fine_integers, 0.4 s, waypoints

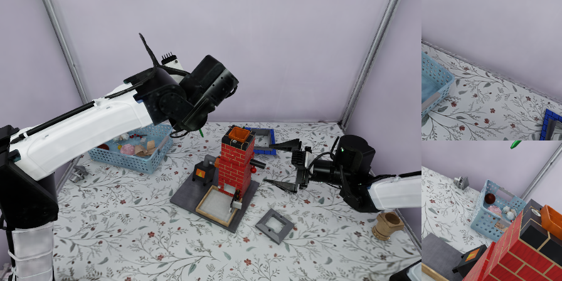R 279 -135 214, 28 96 -6, 81 -20 55, 91. L 346 85 367, 92 14 -37, 26 -92 29, 5. Camera -184 17 678, 77 1 -64, 1 -100 -1
27854,-13523,21355,-11904,-16073,-17612,9119,34643,8507,36700,24589,5979,17018,500

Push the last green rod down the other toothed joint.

27879,-13534,21352,-11921,-16060,-17597,9174,33999,3910,41420,22439,3249,19517,0
